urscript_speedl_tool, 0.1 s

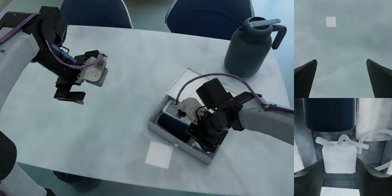R 173 725 316, -24 96 17, 58 0 81, 50. L -185 552 408, 52 86 2, -28 19 -94, 85. Camera 766, -2 83 56, 100 3 0

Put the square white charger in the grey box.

speedl(in_tool([-0.013, -0.006, 0.013, 0.00, 0.00, 0.00]), a=5) # right
rq_move(227) # right
speedl(in_tool([0.000, 0.000, 0.000, 0.00, 0.00, 0.00]), a=5) # left
rq_move(6) # left
